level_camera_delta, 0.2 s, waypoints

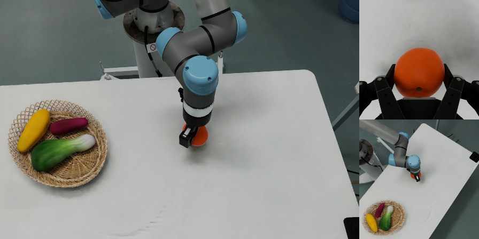R 50 856 413, 0 100 1, 51 -1 86, 74. Camera 887, 1 88 47, 100 -1 0

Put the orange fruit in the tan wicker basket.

R466450488499499499484
